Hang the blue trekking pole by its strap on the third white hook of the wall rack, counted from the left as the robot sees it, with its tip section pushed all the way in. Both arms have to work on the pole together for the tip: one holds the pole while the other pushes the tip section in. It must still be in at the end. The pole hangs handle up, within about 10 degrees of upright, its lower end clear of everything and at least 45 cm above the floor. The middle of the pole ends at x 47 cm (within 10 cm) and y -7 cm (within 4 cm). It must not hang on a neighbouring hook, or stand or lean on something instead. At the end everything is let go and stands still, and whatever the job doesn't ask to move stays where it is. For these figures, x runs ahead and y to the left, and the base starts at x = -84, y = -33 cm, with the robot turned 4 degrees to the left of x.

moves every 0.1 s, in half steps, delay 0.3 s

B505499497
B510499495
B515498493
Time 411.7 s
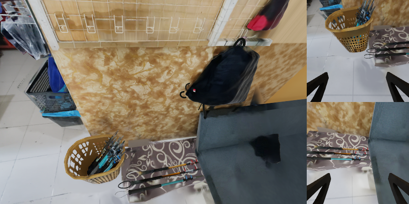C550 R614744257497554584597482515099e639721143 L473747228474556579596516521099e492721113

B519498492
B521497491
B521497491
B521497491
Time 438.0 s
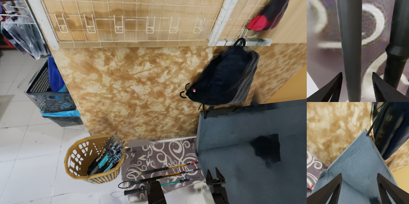C550 R632766324496501600556417503060e667769206 L534874311495599511482488598044e528766259

L506504499502498498476
L506504499502498498476
L506504497
L504504497
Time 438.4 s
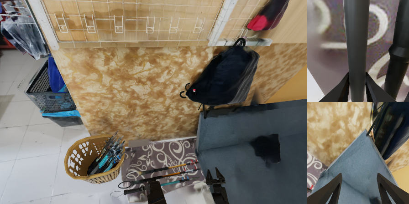C550 R632766324496501600556417503060e667769206 L533874310496599510481489598025e528767259

L506504499
L508504499
L508504499
L506502499
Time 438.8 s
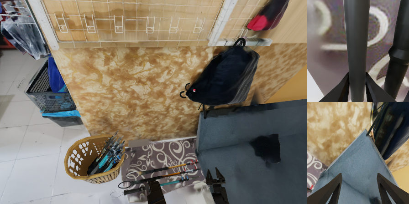C550 R632766324496501600556417503060e667769206 L533874310496599511480488597025e528767258

L506504499
L506504499
L504504499
L503504495
L501504496
hold
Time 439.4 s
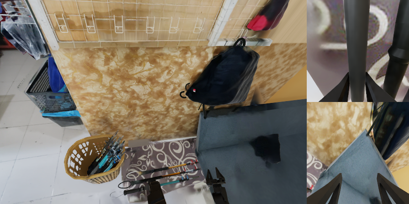C550 R632766324496501600556417503060e667769206 L533874310496599512480488597025e528767258

hold
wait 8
L492482497503502504490
L481460493505504505490
L460422500520504513490
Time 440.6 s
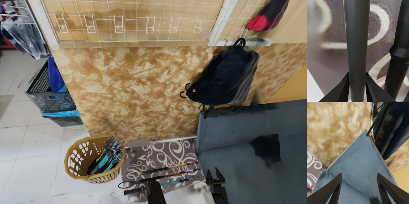C550 R632766324496501600556417503060e667769206 L533874310496599511480488597025e529768257

L436388515527504516490
L421356530535504521490
L422334536542504524490
L437326523544506524490
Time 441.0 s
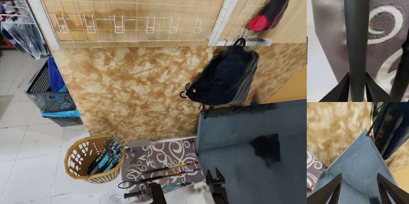C550 R632766324496501600556417503060e667769206 L533868302497599509483490598025e535773241

L447324514544508524490
L451328511542508526490
L455330521544508526490
L468340527544508524490e468500444
